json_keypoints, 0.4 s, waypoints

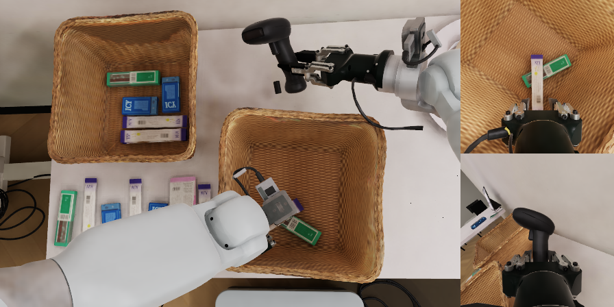R 721 10 181, 29 87 -40, 71 -48 -52, 35. L 396 69 59, -6 -9 -99, -84 -53 10, 43. Camera 433 45 905, 15 10 -98, 0 -99 -10
{"right": {"points": [685.5, -94.4, 229.1, 701.0, 22.9, 194.9, 740.2, -3.7, 166.3]}, "left": {"points": [402.7, 79.0, 178.6, 368.9, 52.0, 62.3, 422.2, 85.7, 56.2]}}

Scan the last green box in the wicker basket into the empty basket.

{"right": {"points": [685.6, -94.6, 228.7, 713.4, 14.3, 185.6, 727.6, 4.7, 175.2]}, "left": {"points": [404.7, 74.7, 149.1, 375.0, 45.2, 32.4, 427.5, 78.9, 27.3]}}
